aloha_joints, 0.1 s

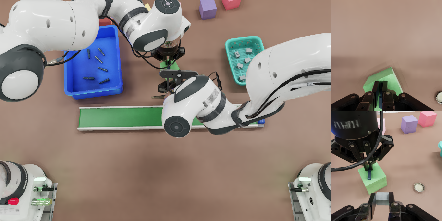R joints 49 24 16 -122 -81 131 133, 363 -29 108, 71 -3 -70, -5 -100 -1, 23. L joints -35 42 -17 -92 20 134 -63, 474 7 70, 6 0 -100, 4 -100 0, 8. Camera -86 0 1038, 34 2 -94, 0 -100 -2
[-0.604, 0.725, -0.304, -1.606, 0.346, 2.332, -1.101, 0.09, 0.864, 0.413, 0.279, -2.132, -1.417, 2.292, 2.318, 0.27]

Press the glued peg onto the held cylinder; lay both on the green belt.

[-0.602, 0.735, -0.304, -1.606, 0.347, 2.340, -1.096, 0.00, 0.644, 0.174, 0.327, -2.372, -0.954, 2.559, 1.909, 0.00]
